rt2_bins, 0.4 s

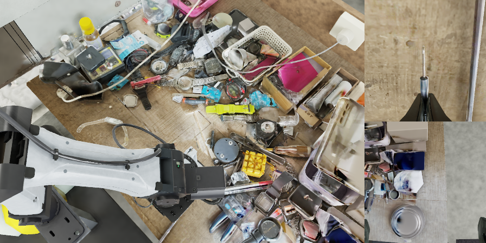R 271 -316 313, 46 1 -89, -1 -100 -2, 98. L 203 97 27, -4 4 -100, 3 -100 -4, 6. Camera 151 -11 759, 27 27 -92, 70 -71 0

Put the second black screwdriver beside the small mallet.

0 128 128 128 128 128 128 0 128 128 118 128 128 128 252
